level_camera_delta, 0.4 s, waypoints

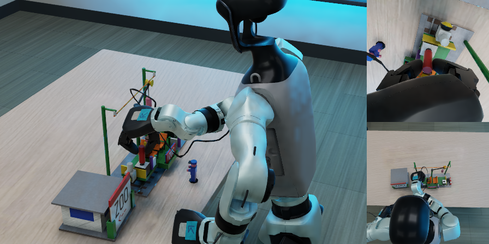R -107 755 1176, 5 97 23, -100 3 5, 14, tips -10 71 124, -9 93 122, -47 42 56. L 49 800 939, 40 57 72, -87 0 49, 30, tips 11 60 126, 12 98 130, 46 40 54. Camera 861, 0 50 87, 100 0 0

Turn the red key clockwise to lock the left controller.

R499511499499500499486t500499500i500500500m500500500 L500500500500500500506t500500500i500499500m500500500
